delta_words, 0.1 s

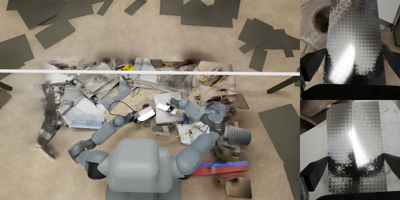R 167 1484 430, -36 92 18, 43 -1 90, 97. L -93 1466 327, 56 77 31, 51 -1 -86, 97. Camera 1572, 0 95 32, 100 1 0

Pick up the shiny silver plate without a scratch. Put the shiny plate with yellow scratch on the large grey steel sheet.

R right 13 down 20 away 2 ccw 3 close 41 L right 12 up 4 away 8 tipaway 1 cw 5 close 41
